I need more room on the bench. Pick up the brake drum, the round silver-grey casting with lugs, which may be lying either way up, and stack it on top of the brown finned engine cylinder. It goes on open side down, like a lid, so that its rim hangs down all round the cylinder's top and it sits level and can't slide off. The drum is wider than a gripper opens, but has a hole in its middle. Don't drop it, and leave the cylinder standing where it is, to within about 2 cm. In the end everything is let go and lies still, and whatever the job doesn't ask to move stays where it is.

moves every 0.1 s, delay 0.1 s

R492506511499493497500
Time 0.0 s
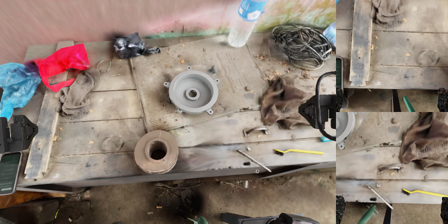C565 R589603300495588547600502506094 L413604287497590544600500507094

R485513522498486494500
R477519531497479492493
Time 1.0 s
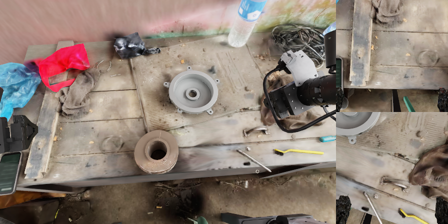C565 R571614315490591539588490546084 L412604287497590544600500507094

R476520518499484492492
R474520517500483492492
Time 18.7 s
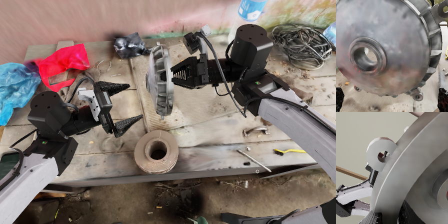C565 R495595318400506493502590543015 L477614312590508542541513410094

R499502500
R499502500
R500502500
R500502501
R500502501
R500502500
R500502500 L505499499502501500500
R499502500 L510497499
R500502500 L512496499503502501500
R500502501 L512496500503502501500
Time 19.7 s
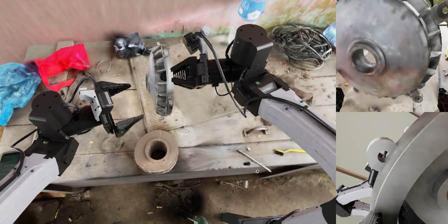C565 R495595318400506493502590543015 L479613312591508541540514409094

R500502501 L510498501503502501500
R499502500 L510502501
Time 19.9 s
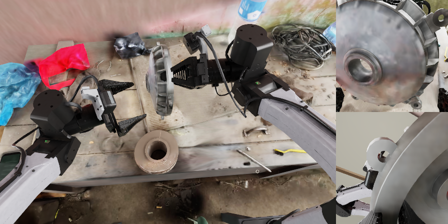C565 R495595318400506493502590543015 L481611312591507541539516409094

R499502500 L510503501502502502500
L509502501502502502500
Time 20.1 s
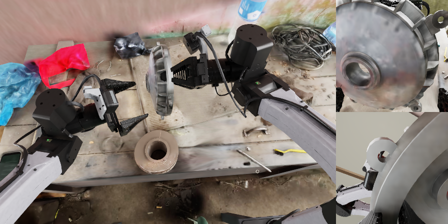C565 R495595318400506493502590543015 L482611312592507540538517409094

R500502501 L506502501
R500502501 L504504500
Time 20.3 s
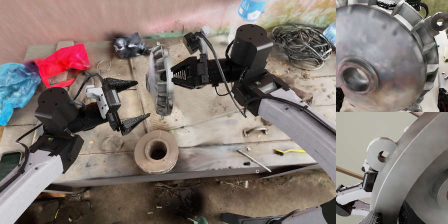C565 R495595318400506493502590543015 L483611312592507539537518409094

L503506500
R500502500 L502506500
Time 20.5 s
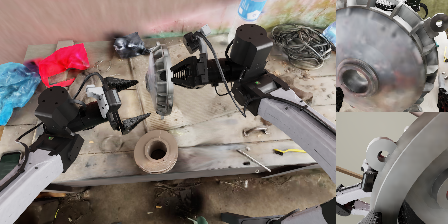C565 R495595318400506493502590543015 L483611312592507539537518409094

L502505500
L502505500
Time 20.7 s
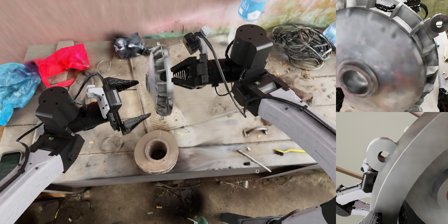C565 R495595318400506493502590543015 L483611312592507539537518409094

L502505500
L501503500
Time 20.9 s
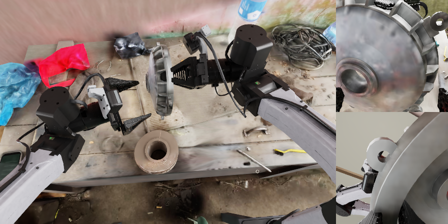C565 R495595318400506493502590543015 L484611312592508539537518409094

hold
hold
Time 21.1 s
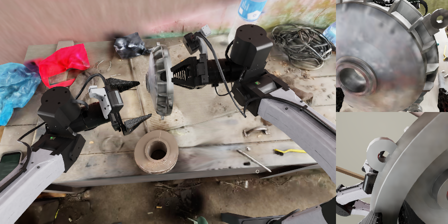C565 R495595318400506493502590543015 L484612312592508539537518409094

hold
L503502500501501500500
L507504501502502501500
L510503501502503501500
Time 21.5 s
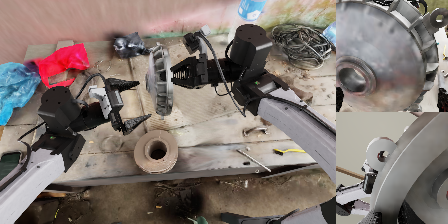C565 R495595318400506493502591542015 L485613312592509538536518408094

L512500502503503501500
L512497502503503500500
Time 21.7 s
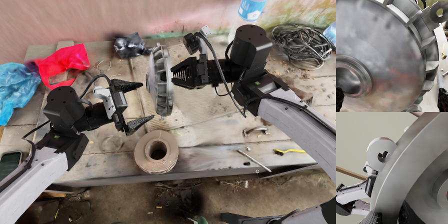C565 R495596318400506493502591542015 L487614313593509536534519408094

L512498502502503500500
L511499502
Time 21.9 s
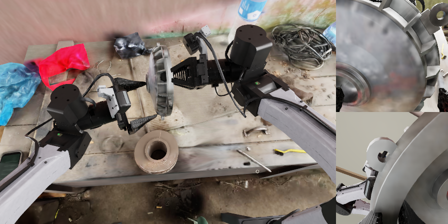C565 R495596318400506493502591542015 L489614313593509535532520407094

L510499502501502500500
L508498501501502500500
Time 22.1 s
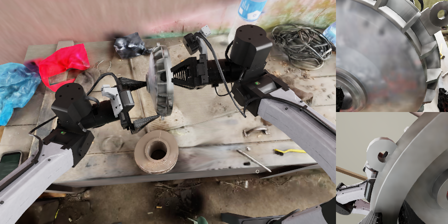C565 R495596318400506493502591542015 L490614313594509534531520407094

L507498501501502499500
L508499501500502499500
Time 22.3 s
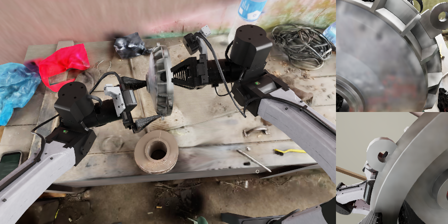C565 R495596318400506493502591542015 L492614313594509533530520407094

L508500501
L505498501
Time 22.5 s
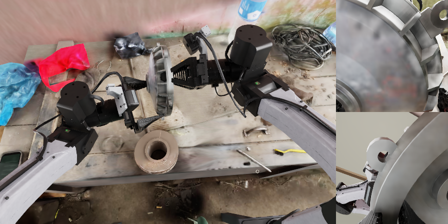C565 R495596318400506493502591542015 L493615313594510532529520406094

L502496501
L501496501
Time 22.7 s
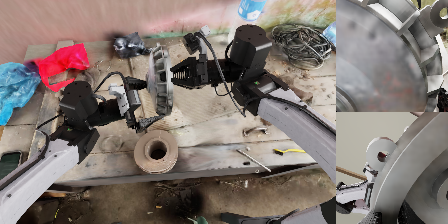C565 R495596318400506493502591542015 L494615313595510531529519406094

L501496501
L500496501
L500496501
L500496501
L500496501
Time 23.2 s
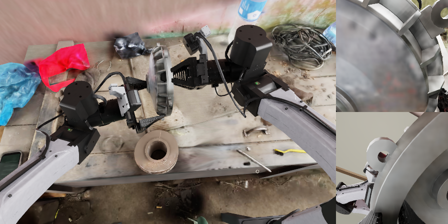C565 R495596318400506493502591542015 L494615313594510531529520406094

L500496501
L500497500
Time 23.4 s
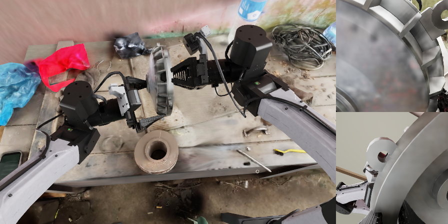C565 R495596318400506493502591542015 L494614314595509531529520406094

hold
hold
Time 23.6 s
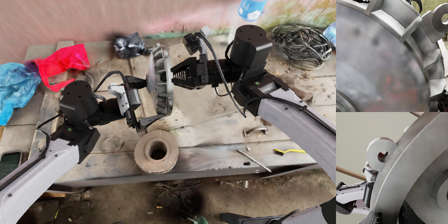C565 R495596318400506493502591542015 L494614314595509531529520407094

hold
hold
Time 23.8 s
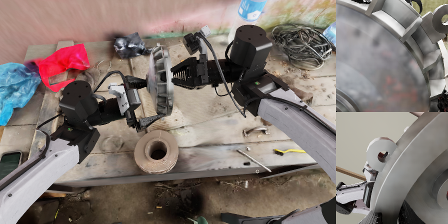C565 R495596318400506493502591542015 L494614314595508531529520407094

L500500500500501501460
L500500500500501501460
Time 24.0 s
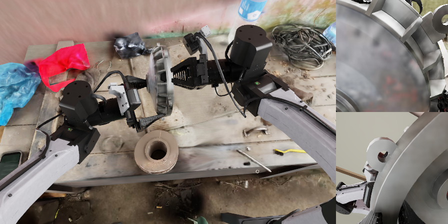C565 R495596318400506493502590543015 L494614314595509531529519406079

L500499499501501501460
L500499500501501500460
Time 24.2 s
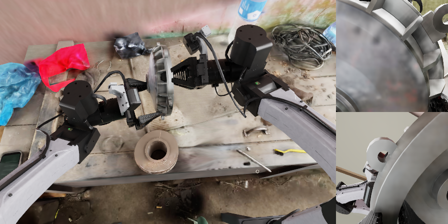C565 R495596318400506493502590543015 L494614314595509531529519406079

L500499500501501500460
hold
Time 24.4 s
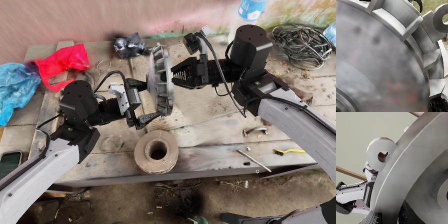C565 R496596318400506493502590543015 L494614314595509531529519406079

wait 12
R500500500500500500540
R500500500500500500540
